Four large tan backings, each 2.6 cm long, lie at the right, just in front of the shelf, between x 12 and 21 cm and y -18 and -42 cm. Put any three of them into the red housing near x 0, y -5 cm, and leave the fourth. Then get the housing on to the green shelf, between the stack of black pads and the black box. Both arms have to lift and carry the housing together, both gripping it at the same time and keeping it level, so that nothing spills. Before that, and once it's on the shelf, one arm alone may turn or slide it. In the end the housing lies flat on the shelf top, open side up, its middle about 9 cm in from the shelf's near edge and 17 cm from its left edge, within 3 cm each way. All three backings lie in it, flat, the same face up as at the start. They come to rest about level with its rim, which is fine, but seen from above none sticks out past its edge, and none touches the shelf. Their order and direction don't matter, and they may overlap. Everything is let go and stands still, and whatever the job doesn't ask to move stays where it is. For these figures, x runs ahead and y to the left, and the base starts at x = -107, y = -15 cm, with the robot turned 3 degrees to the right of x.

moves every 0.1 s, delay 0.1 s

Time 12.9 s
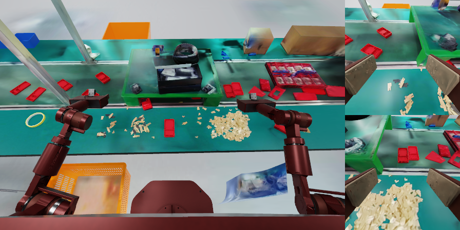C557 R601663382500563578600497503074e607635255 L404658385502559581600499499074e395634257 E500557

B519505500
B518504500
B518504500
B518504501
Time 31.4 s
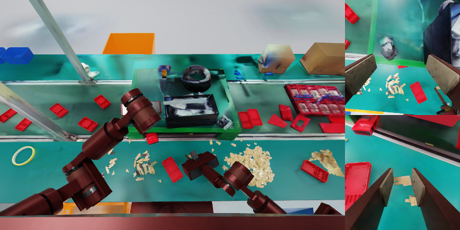C557 R515689312467572561588500548025e601640230 L472643345496591542600500509074e429619278 E500557

R444497488500493501490
R458504491500495500490
R470511493500496500490e477498499
R485512497
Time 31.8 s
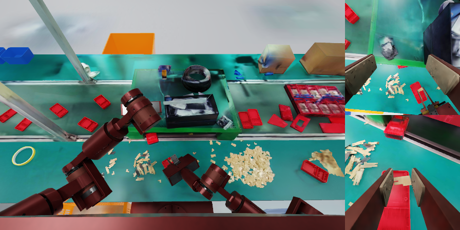C557 R496691308462572558583500556025e589640232 L472643345496591542600500509074e429619278 E500557

R495511499
R499507500
hold
hold
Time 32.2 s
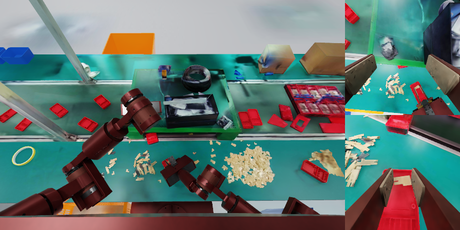C557 R496694308462572557583500556025e587640232 L472643345496591542600500509074e429619278 E500557

hold
R500500500500500500515
R500500500500500500515
hold
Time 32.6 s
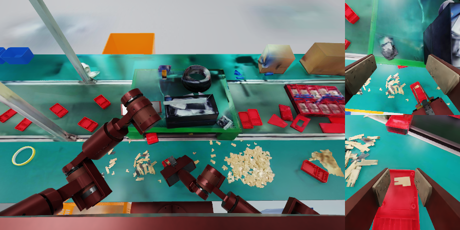C557 R496694308462572557583500556039e587640232 L472643345496591542600500509074e429619278 E500557

hold
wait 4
R501491500
R501482500
R520482503501508500500
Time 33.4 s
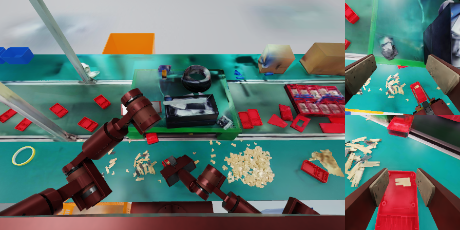C557 R496690307461572557583500556039e588640229 L472643345496591542600500509074e429619278 E500557

R540485505501516500500
R555493506502521500500
R563501507502524500500
R566503507502525500500
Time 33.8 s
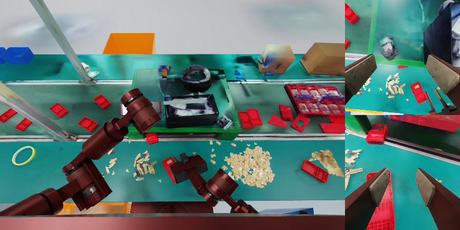C557 R517686311480570568596500528039e590639220 L472643345496591542600500509074e429619278 E500557

R565502508503525499500
R566503507502524499500
R565502506502524500500
R565502507502525500500e493495484
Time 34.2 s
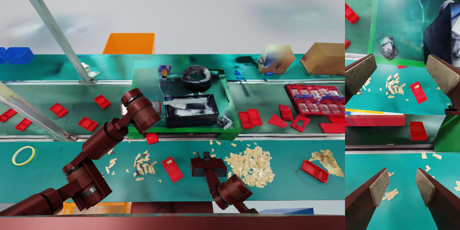C557 R546687314507568573599500490039e591638211 L472643345496591542600500509074e429619278 E500557

R564502508502525500500e491496490
R545506519501517500500
R525510531501509499500
R510511535501505500500
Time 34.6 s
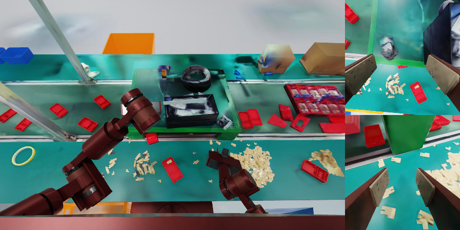C557 R567691322527566570593500463039e589637213 L472643345496591542600500509074e429619278 E500557

R501511534
R499507525
R500504517
R499501509
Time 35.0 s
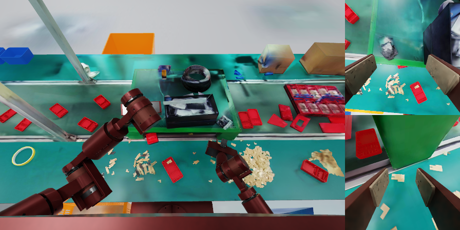C557 R568694333528566569593500462039e587639222 L472643345496591542600500509074e429619278 E500557

R499500503
hold
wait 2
R499504502
R498508505
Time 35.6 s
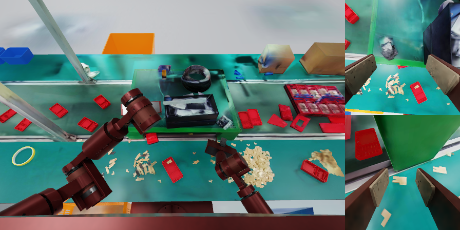C557 R567695334528566569592501462039e587639224 L472643345496591542600500509074e429619278 E500557

R498507505
R499506503
R499505501
R500504500
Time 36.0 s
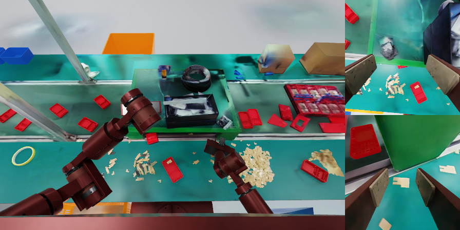C557 R567698335529566569592500461039e586639226 L472643345496591542600500509074e429619278 E500557

R500502500
hold
hold
hold
R499501500500500500477
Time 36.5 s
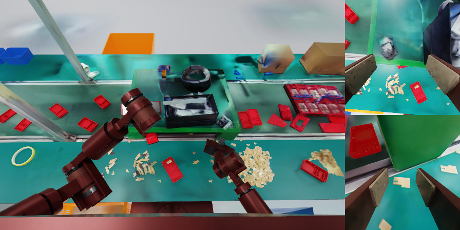C557 R567698336529566569592500462040e586639226 L472643345496591542600500509074e429619278 E500557

R500501500500500500477
R498500500500499500493
R499499500500500500493
R499500500500500500493
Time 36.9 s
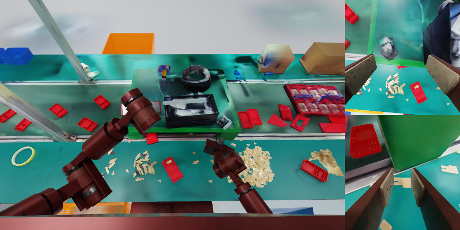C557 R567698336528566570592500462025e586639226 L472643345496591542600500509074e429619278 E500557

R500500500
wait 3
R498491497
R497482495
R480481487500493501490
R463482478500486500490
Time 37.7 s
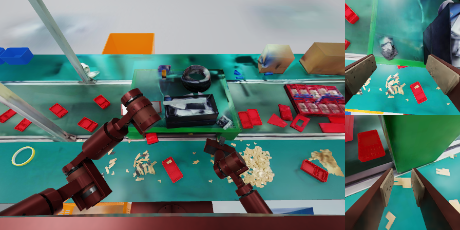C557 R563692333525566571594501466025e586639223 L472643345496591542600500509074e429619278 E500557

R451490472500480500490
R442497470499476500490
R441499469499476500490
R441499469500476501490
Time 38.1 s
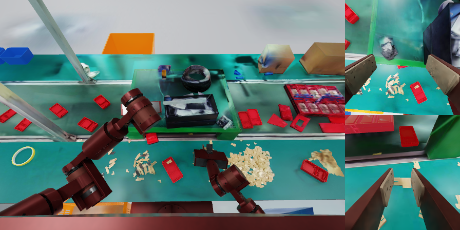C557 R538689321500566575600500500025e589638216 L472643345496591542600500509074e429619278 E500557

R441499468500476500490
R440499468500476500490
R443498471500477501490
R448498473500478500490
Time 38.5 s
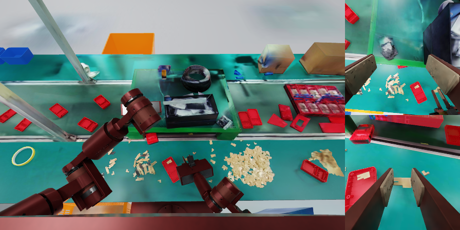C557 R512688306473566570593501536024e592639215 L472643345496591542600500509074e429619278 E500557

R461505480500484500490e498501507
R472511486500489501490e496501505
R486513492500494500490
R497513499
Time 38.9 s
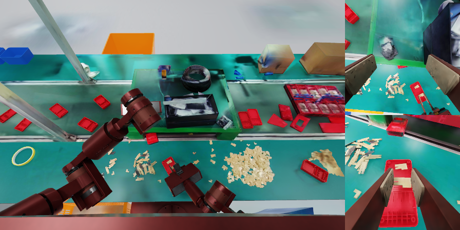C557 R500692299461567563585500553024e592639218 L472643345496591542600500509074e429619278 E500557

R500507500
hold
hold
hold
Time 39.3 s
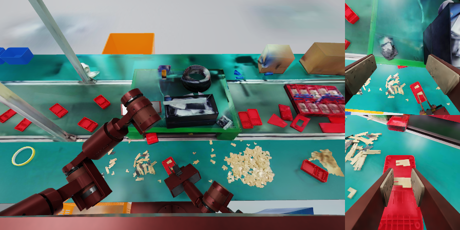C557 R501694300461567564585500552024e592639218 L472643345496591542600500509074e429619278 E500557

hold
R500500501500500500514
R500500500500500500513
hold
hold
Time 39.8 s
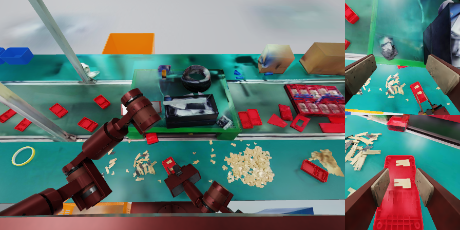C557 R501694300461567564585500552037e592639218 L472643345496591542600500509074e429619278 E500557

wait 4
R500490501
R501480501
R521482512499504500500
R542488522499508500500
